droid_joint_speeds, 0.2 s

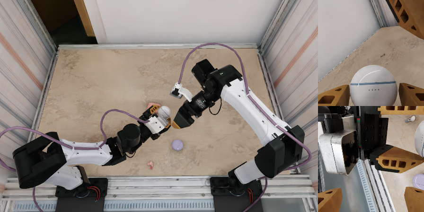R joints 29 86 83 -81 -48 -25, 177 -68 249, -29 68 -68, 72 -31 -62, 64. L joints -63 81 25 49 -21 20, 235 -17 189, 75 -65 -11, -64 -66 -40, 49. Camera -167 -7 962, 49 0 -87, -1 -100 -1

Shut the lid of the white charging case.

[0.00, 0.00, 0.00, 0.00, 0.00, 0.00, 0.31, 0.66, 0.25, 0.47, -0.92, 0.18, -0.67, 0.93]
